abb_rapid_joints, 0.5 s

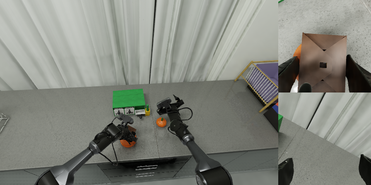R joints 9 85 -58 43 -13 -67, 467 -234 191, 97 3 -24, 14 -86 49, 84. L joints -46 93 -81 8 53 -20, 308 11 110, 42 -27 -87, -54 -84 0, 57. Camera -50 -27 854, 66 -4 -75, -7 -100 0
T_ROB_R: MoveAbsJ [8.8,85.4,-58.3,43.1,-13.0,-66.9], vmax, fine, tool0;
T_ROB_R: g_MoveTo 84.2;
T_ROB_L: MoveAbsJ [-46.3,93.3,-80.8,7.8,52.9,-20.4], vmax, fine, tool0;
T_ROB_L: g_MoveTo 57.3;

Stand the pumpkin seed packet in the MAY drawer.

T_ROB_R: MoveAbsJ [7.5,80.0,-53.2,-0.6,-30.3,-36.3], vmax, fine, tool0;
T_ROB_R: g_MoveTo 85.9;
T_ROB_L: MoveAbsJ [-46.0,88.0,-79.8,7.1,49.2,-0.6], vmax, fine, tool0;
T_ROB_L: g_MoveTo 50.8;
